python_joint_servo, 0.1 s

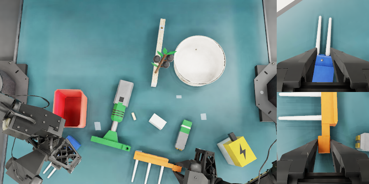R joints 52 21 29 -63 42 113, -237 -110 29, 21 64 -74, 97 -25 6, 18. L joints -25 3 39 148 -58 -62, -207 252 61, -38 28 -88, 56 83 2, 19. Camera -158 7 791, 20 0 -98, 1 -100 0
right.servo_j([0.904, 0.362, 0.499, -1.100, 0.739, 1.975])
right.gripper.move(0.018)
left.servo_j([-0.438, 0.058, 0.674, 2.587, -1.017, -1.083])
left.gripper.move(0.019)

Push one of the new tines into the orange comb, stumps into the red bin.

right.gripper.move(0.005)
left.servo_j([-0.479, 0.071, 0.701, 2.605, -0.971, -1.074])
left.gripper.move(0.018)
